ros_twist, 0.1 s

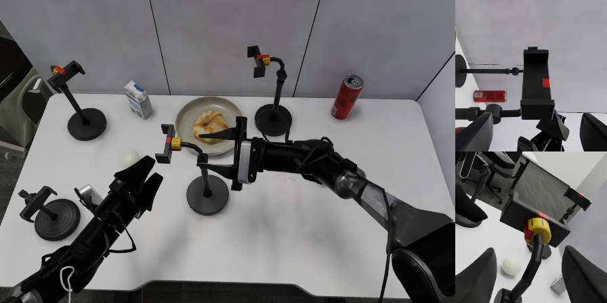R 328 58 272, 15 98 -14, 84 -4 55, 48. L 282 160 264, 87 -50 1, -1 1 100, 66. Camera -9 -4 846, 51 2 -86, 4 -100 -1

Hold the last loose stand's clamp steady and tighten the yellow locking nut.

right_twist: {linear: {x: 0.000, y: 0.000, z: 0.003}, angular: {x: -0.01, y: -0.03, z: 0.04}}
right_gripper: {position: 0.049}
left_twist: {linear: {x: 0.011, y: -0.004, z: -0.011}, angular: {x: -0.03, y: -0.01, z: 0.02}}
left_gripper: {position: 0.066}
